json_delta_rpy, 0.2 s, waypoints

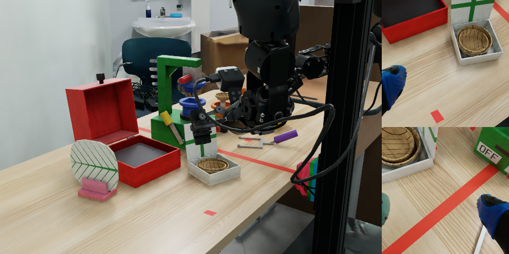R 236 -11 114, 50 58 -64, 76 -65 1, 73. L 167 240 171, 74 -46 -50, -53 -85 0, 89. Camera -266 912 470, 56 -75 -34, -80 -60 -1

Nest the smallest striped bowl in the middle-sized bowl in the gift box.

{"right": {"position": {"x": 27.3, "y": -29.0, "z": 7.3}, "rotation": {"roll": -0.6, "pitch": 0.1, "yaw": -1.5}, "grip": 0.76}, "left": {"position": {"x": 0.0, "y": -0.1, "z": 0.0}, "grip": 0.95}}
